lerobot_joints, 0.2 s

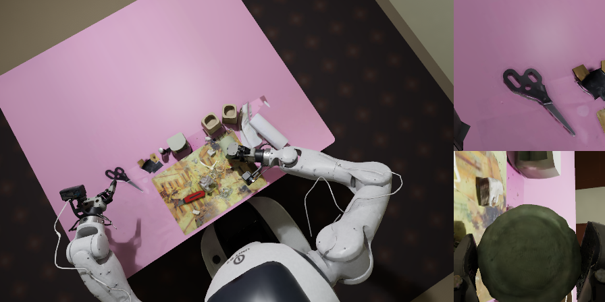R joints -56 -28 18 -93 -113 17 -16, 418 -157 90, 60 75 -27, 38 2 92, 79. L joints 69 -56 -90 -97 48 -11 -51, 565 335 232, 80 -25 -54, -28 -96 3, 120. Camera 316 -76 1202, 11 -7 -99, -53 -85 0
{"right_j1.pos": -55.9, "right_j2.pos": -28.1, "right_j3.pos": 18.2, "right_j4.pos": -92.7, "right_j5.pos": -112.5, "right_j6.pos": 16.6, "right_j7.pos": -15.7, "right_grip.pos": 66, "left_j1.pos": 69.0, "left_j2.pos": -55.5, "left_j3.pos": -89.6, "left_j4.pos": -97.0, "left_j5.pos": 47.9, "left_j6.pos": -11.1, "left_j7.pos": -51.2, "left_grip.pos": 100}

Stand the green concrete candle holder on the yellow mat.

{"right_j1.pos": -59.7, "right_j2.pos": -30.4, "right_j3.pos": 17.4, "right_j4.pos": -89.7, "right_j5.pos": -124.8, "right_j6.pos": 32.8, "right_j7.pos": -10.7, "right_grip.pos": 32, "left_j1.pos": 69.0, "left_j2.pos": -55.5, "left_j3.pos": -89.6, "left_j4.pos": -97.0, "left_j5.pos": 47.9, "left_j6.pos": -11.1, "left_j7.pos": -51.2, "left_grip.pos": 100}
